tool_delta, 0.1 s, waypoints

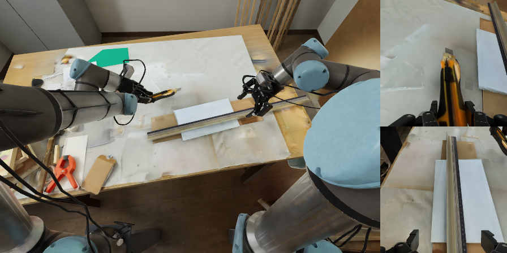R 206 655 420, -55 82 -15, -26 0 97, 88. L -193 697 512, 66 74 14, 42 -20 -89, 43. Camera 755, -2 89 46, 100 2 0

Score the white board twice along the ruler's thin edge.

R499501495499500501500 L497479522512506518461
